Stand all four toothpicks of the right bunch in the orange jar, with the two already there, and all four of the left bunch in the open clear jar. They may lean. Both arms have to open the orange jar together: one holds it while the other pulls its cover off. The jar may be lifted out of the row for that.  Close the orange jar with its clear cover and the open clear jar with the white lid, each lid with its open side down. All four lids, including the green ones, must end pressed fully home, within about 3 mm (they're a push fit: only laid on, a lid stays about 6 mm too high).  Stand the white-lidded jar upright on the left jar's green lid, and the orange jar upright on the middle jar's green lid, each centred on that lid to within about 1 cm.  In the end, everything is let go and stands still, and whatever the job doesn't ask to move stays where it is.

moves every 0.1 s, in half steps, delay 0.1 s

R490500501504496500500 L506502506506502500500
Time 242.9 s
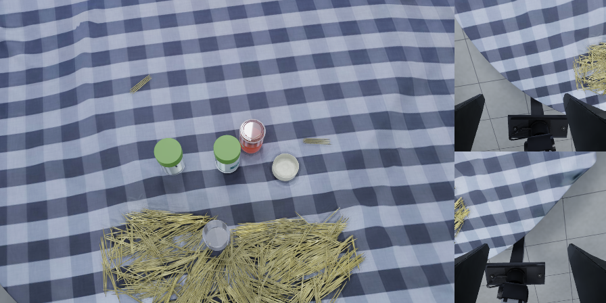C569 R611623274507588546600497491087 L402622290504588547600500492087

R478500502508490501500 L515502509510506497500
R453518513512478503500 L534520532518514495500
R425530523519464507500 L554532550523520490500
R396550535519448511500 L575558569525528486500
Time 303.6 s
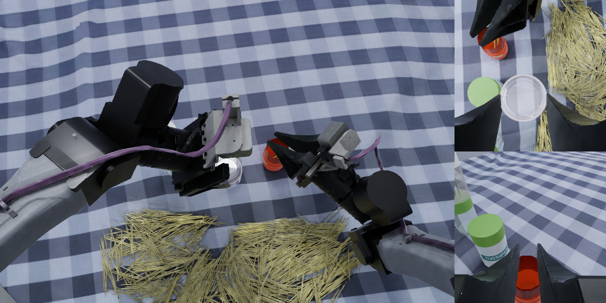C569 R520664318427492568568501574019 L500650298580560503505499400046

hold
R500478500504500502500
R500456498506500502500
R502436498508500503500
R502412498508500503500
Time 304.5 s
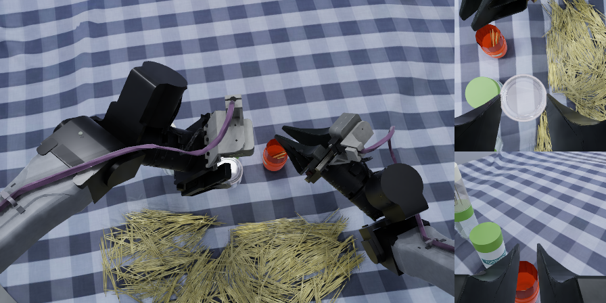C569 R524657319427492568568501573025 L502653299579561502505497400046

R580462503506498502518 L586508562
R568478495502494502500 L592512554
R539476489502492502500 L583508544
R523474488504492502500 L571502537
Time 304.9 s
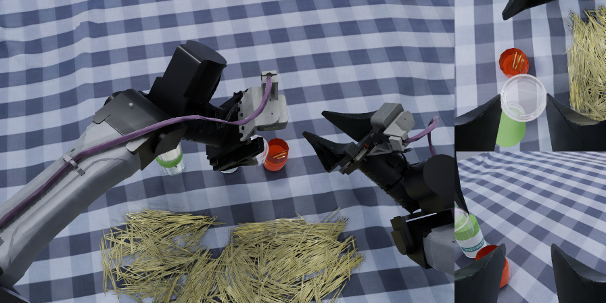C569 R538656322429493570570502571050 L513658310579562503506498400046

R507468487506494502500 L552492525
R501468490506496504500 L541486513
R499466492506496504500 L528484502
R499466492506498504500 L522482495
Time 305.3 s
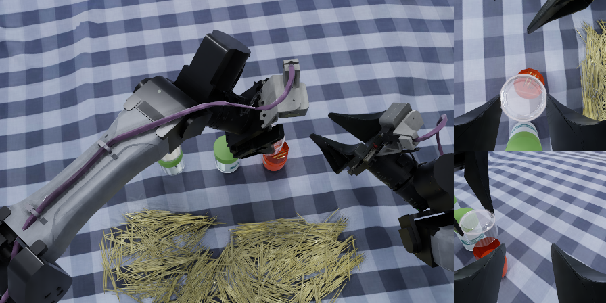C569 R540657321427494568568502573050 L520661316579562503506498400046

R500466494506500504500 L516484493
R500466494506500504500 L516486493
R500470496506500502500 L516486493
R500480498 L516486493
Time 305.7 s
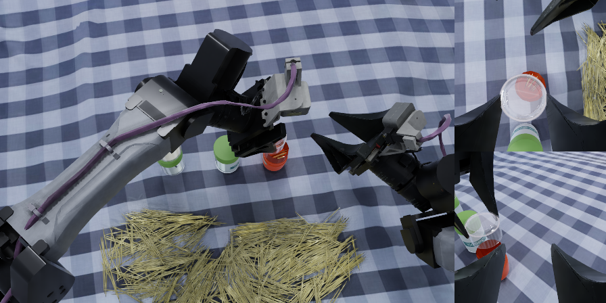C569 R540654320427493568568502573050 L521660316579561504506498400046

R500492498 L513488491
L508494495
hold
hold
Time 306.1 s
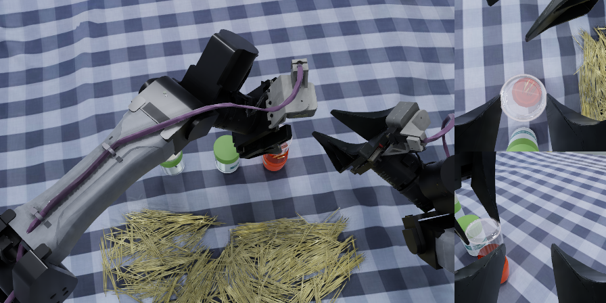C569 R540653320427491568568501573050 L522659315579561503505499400046

hold
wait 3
L500492496
L499486492502500498500
L501494492
